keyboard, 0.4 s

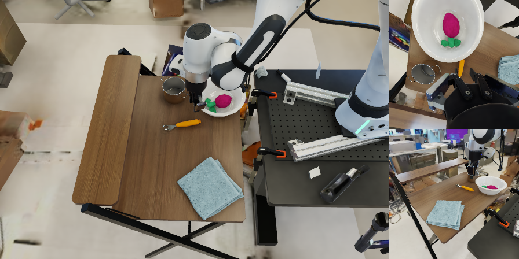R 0 945 697, -3 100 0, 33 1 -94, 42. Camera 1057, 0 85 53, 100 0 0

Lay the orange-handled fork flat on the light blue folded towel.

> a13 f18 s8 e3 x1
